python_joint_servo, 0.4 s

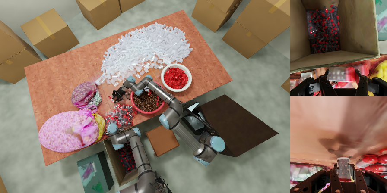R joints 94 -11 22 -110 -35 -81, 899 101 33, 3 82 -57, -100 3 -1, 36. L joints 72 -60 98 -129 -78 5, 649 296 34, 7 19 -98, 37 91 21, 64. Camera 419 96 1349, 22 -19 -96, -66 -75 0
right.servo_j([1.636, -0.197, 0.391, -1.914, -0.617, -1.410])
right.gripper.move(0.036)
left.servo_j([1.264, -1.052, 1.717, -2.247, -1.361, 0.082])
left.gripper.move(0.064)

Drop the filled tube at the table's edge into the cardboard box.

right.gripper.move(0.012)
left.servo_j([1.247, -1.226, 1.799, -2.156, -1.361, 0.065])
left.gripper.move(0.050)
